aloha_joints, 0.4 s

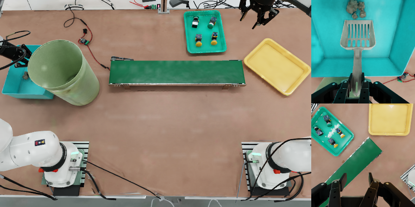R joints 12 -6 9 -103 1 98 67, 494 -328 433, 0 0 -100, -71 -70 0, 55. L joints 15 14 15 -122 -30 120 -40, 486 712 155, 2 -39 -92, 100 0 3, 23. Camera -47 29 1034, 32 2 -95, 0 -100 -2
[0.264, 0.248, 0.268, -2.126, -0.518, 2.098, -0.705, 0.25, 0.201, -0.107, 0.165, -1.800, 0.019, 1.702, 1.161, 0.62]

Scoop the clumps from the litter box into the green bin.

[0.277, 0.314, 0.284, -2.064, -0.477, 2.099, -0.689, 0.00, 0.201, -0.107, 0.165, -1.800, 0.019, 1.702, 1.161, 0.62]
